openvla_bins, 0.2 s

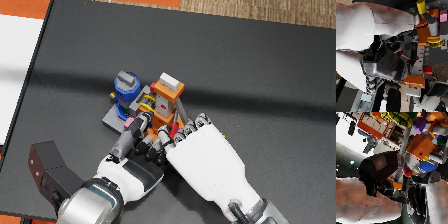R 8 30 656, -34 -50 80, -64 -50 -58, 14, tips 10 89 181, 0 118 180, -11 82 116, -28 85 117, -46 87 119. L -24 -2 640, 43 -85 30, 3 -32 -95, 0, tips 6 -99 175, -4 -115 176, -16 -84 118, -33 -83 117, -51 -87 118. Camera 765, 0 -41 -91

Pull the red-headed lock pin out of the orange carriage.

128 128 128 128 128 128 0 128 128 128 128 128 128 128 128 128 128 128 128 128 128 128 129 128 127 129 128 129 0 128 128 128 128 128 128 128 128 128 128 128 128 128 128 128
